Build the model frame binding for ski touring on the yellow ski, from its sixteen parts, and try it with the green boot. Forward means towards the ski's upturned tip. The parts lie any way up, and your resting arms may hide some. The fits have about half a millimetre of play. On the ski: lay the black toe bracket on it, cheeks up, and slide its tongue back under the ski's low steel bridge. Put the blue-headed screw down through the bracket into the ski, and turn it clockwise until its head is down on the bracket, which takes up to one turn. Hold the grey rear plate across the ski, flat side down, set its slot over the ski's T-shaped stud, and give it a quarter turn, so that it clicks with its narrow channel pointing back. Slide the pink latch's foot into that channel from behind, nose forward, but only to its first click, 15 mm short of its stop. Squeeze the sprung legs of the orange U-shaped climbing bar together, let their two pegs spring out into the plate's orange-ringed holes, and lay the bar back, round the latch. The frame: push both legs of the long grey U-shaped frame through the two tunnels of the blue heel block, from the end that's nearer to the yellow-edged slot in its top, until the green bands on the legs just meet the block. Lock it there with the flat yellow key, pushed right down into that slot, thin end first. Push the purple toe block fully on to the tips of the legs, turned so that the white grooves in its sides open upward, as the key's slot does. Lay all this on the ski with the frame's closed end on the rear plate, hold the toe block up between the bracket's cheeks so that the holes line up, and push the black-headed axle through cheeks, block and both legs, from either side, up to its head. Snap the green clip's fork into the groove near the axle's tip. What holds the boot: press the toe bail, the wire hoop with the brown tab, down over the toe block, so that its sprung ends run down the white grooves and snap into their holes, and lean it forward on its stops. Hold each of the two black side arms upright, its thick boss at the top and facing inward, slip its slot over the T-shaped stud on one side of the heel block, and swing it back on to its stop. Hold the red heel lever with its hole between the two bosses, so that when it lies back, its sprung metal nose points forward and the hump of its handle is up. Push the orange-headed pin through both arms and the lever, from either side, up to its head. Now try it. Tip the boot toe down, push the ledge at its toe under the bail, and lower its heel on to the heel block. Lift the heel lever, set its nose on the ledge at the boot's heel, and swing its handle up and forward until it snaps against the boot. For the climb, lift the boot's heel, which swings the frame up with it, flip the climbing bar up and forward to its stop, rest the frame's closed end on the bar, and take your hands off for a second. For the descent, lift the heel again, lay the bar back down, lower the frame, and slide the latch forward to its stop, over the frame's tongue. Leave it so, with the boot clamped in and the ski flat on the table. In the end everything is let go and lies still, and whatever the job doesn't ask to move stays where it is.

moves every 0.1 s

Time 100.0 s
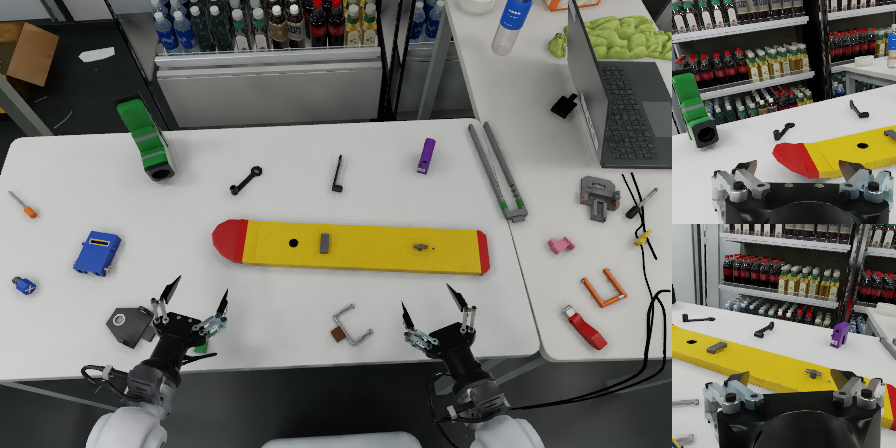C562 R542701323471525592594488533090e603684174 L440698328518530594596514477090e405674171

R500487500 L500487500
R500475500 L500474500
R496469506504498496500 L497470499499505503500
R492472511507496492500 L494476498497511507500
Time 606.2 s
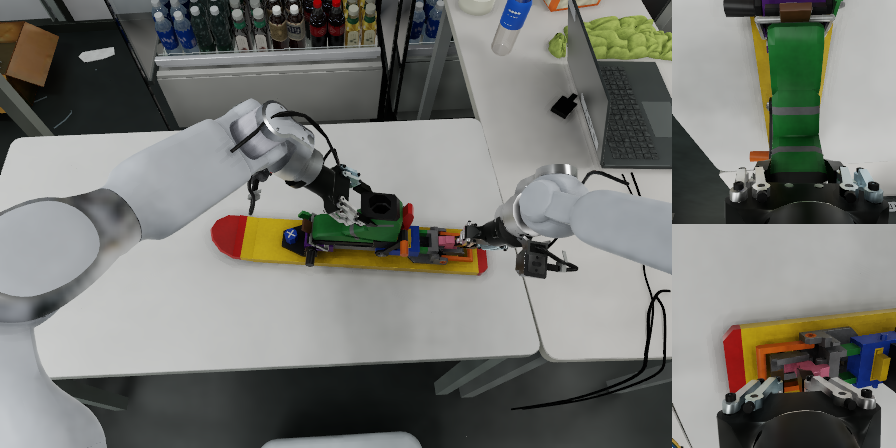C562 R565713353474593526404472506015e616584279 L521685356570571496507498600060e428595289

L500501499499500500511
L501500497
L496495497
L491491498
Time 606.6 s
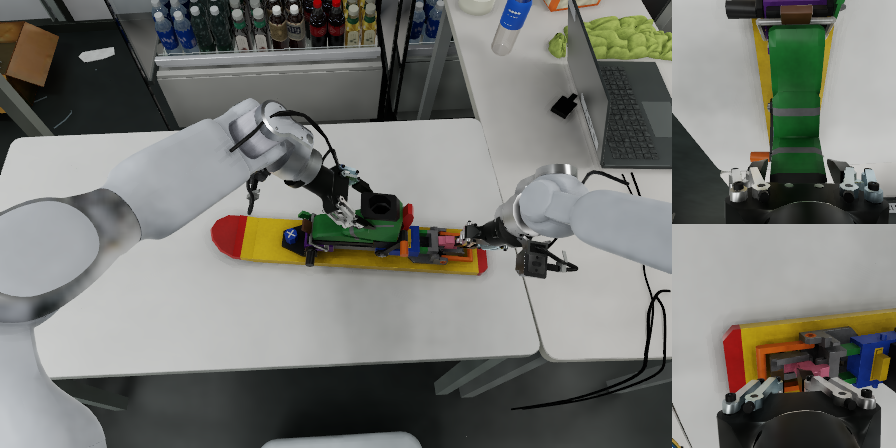C562 R565713353474593526404471506015e616584279 L520684356570571496507499600067e428594289

L487486501
L486484501
R505494498 L488482500
R510488496 L492481500e490494494
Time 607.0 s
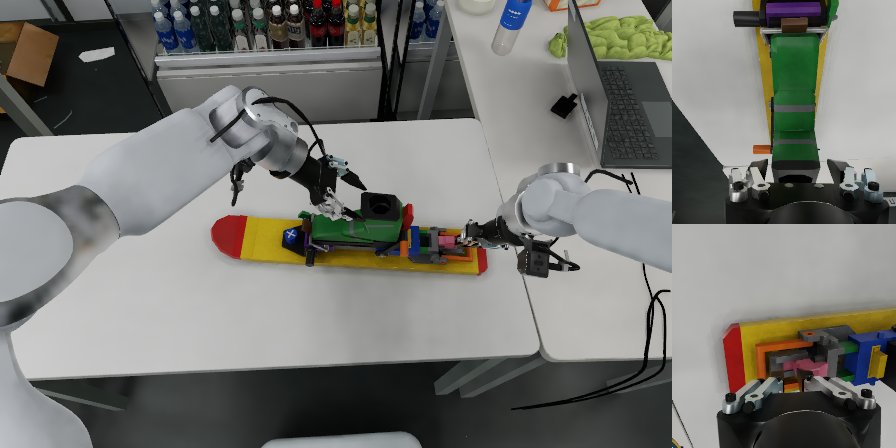C562 R565711354473592527405470506015e617583277 L515678357570571496507499600067e425591287

R514479492 L493475500e490492493
R518475488 L493469500
R516470490 L492471501
R512468492 L494476500
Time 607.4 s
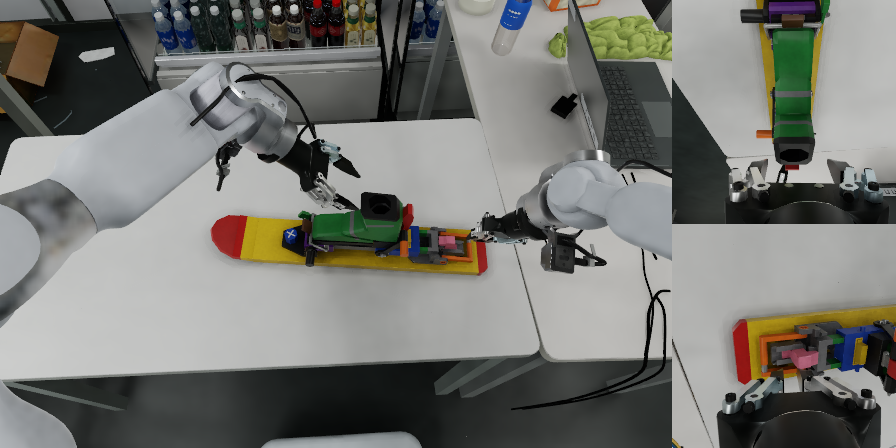C562 R569698351472592527405470505015e622577270 L512668357570571496507499600067e422588284

R509479495 L497487499
R508491497 L500495499
R508498495
R508498495
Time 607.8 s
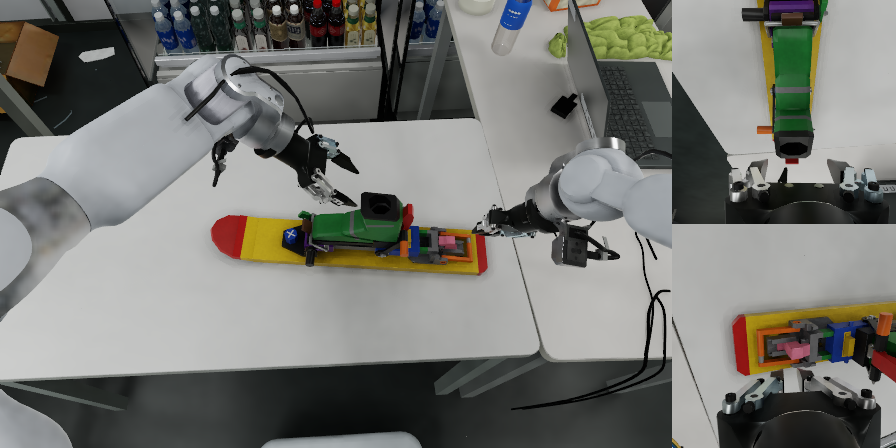C562 R569692350472592527405470505015e623574267 L511666357570571496507499600067e421586284

R508497496
R508498496
R507501497
R507504496e497497501
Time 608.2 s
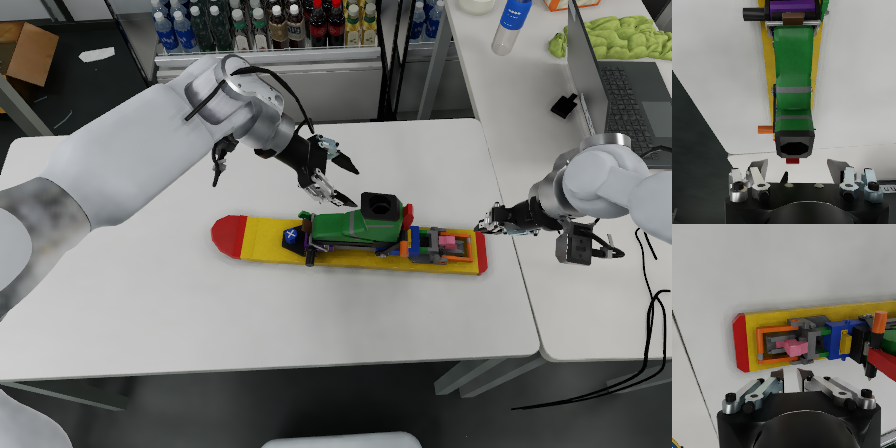C562 R569690350472592527405470505015e623573266 L511666357570571496507499600067e421586284

R507505496e497497501
R507505497
R506505497
R506504497
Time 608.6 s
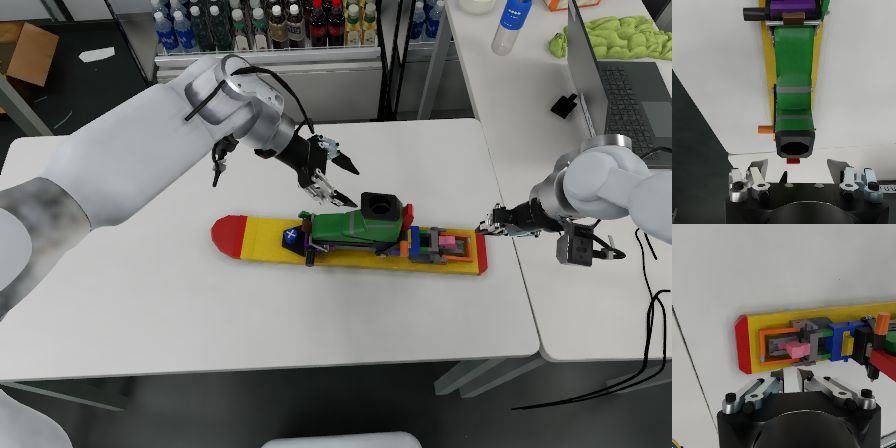C562 R570691350473592527405470506015e622572266 L511666357570571496507499600067e421586284

R505503498
R503502499
R502501500
hold
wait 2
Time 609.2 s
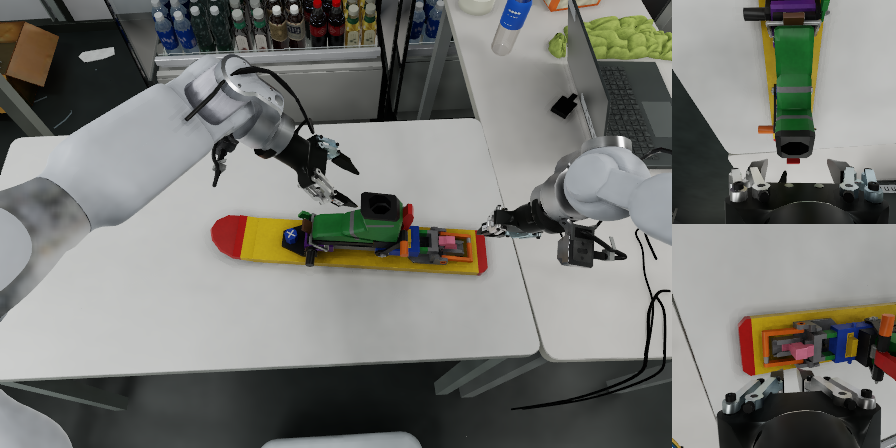C562 R571691349473593526405471506015e622572266 L511666357570571496507499600067e421586284

R500500500500500499540
R500500500500500499540
R499500500500500500540
R500500500500500501524
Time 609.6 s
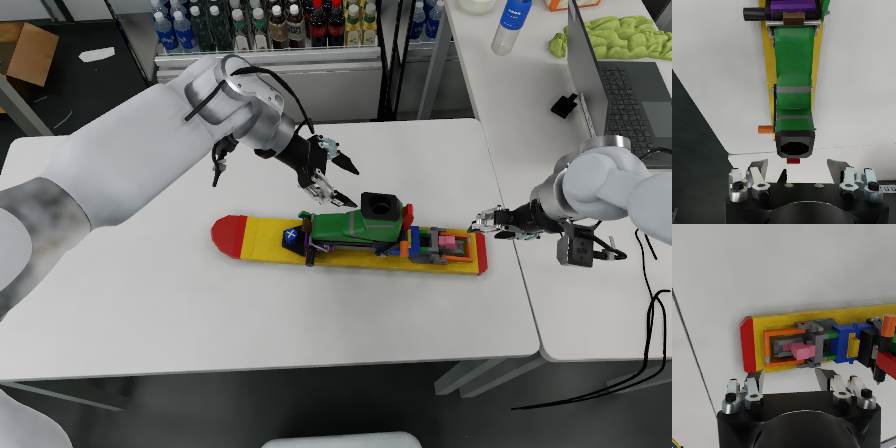C562 R571691349474593526404472506062e622572266 L511666357570571496507499600067e421586284

R500500500500500500512
hold
hold
hold
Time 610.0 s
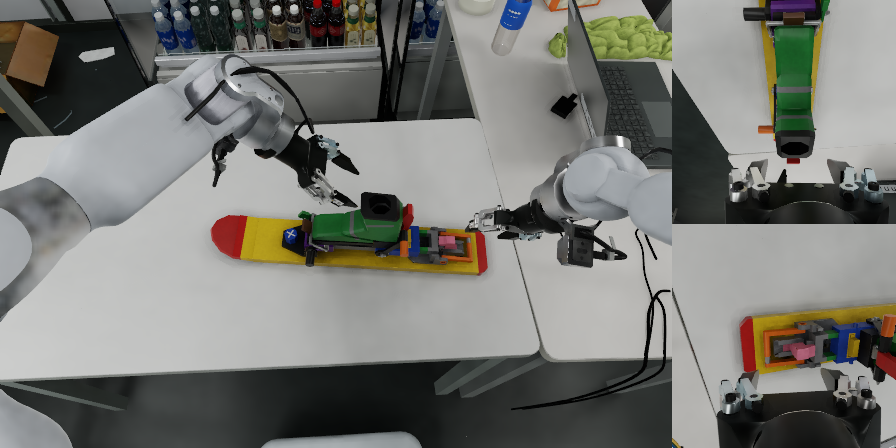C562 R571691349474593526404472506069e622572266 L511666357570571496507499600067e421586284

hold
hold
hold
hold
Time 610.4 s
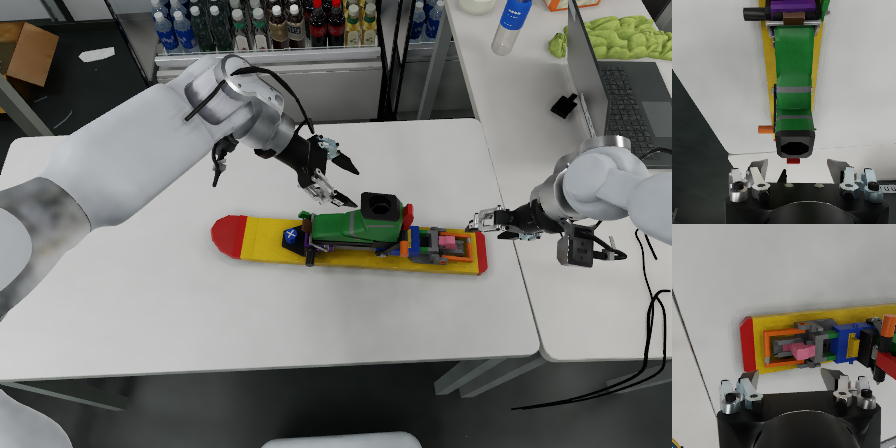C562 R571691349474593526404472506069e622572266 L511666357570571496507499600067e421586284

hold
hold
hold
hold
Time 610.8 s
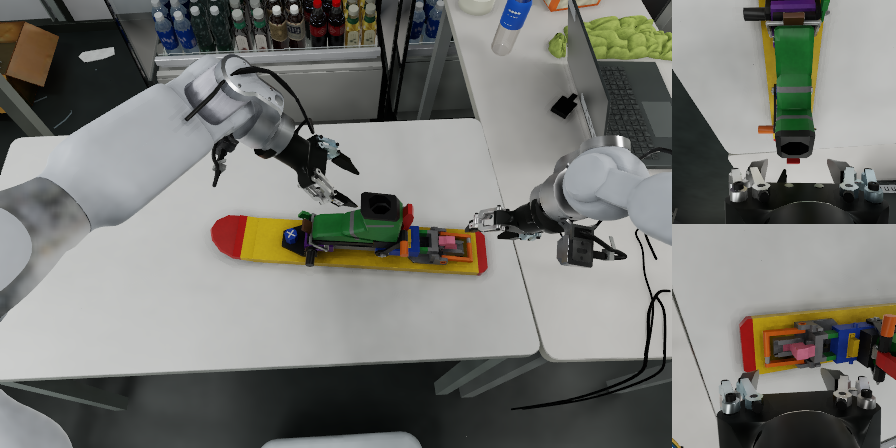C562 R571691349474593526404472506069e622572266 L511666357570571496507499600067e421586284

hold
hold
hold
hold
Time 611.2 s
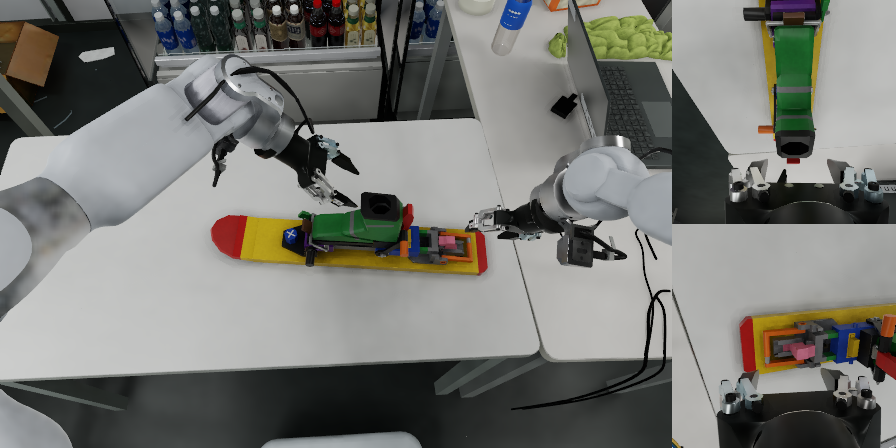C562 R571691349474593526404472506069e622572266 L511666357570571496507499600067e421586284

done
